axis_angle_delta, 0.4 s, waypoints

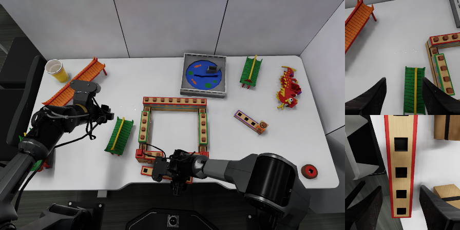R 141 -15 19, 0 -1 -100, 99 -16 0, 52. L 321 248 202, 52 -9 -85, -18 -98 0, 51. Camera 2 -5 852, 42 2 -91, 1 -100 -2

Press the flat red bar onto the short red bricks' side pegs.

right position: 0.0 0.1 0.0; rotation: 0.98 -0.21 -0.02 0.2; gripper: 0.0
left position: 0.0 0.0 0.0; rotation: 0.22 0.77 0.60 0.1; gripper: 5.2
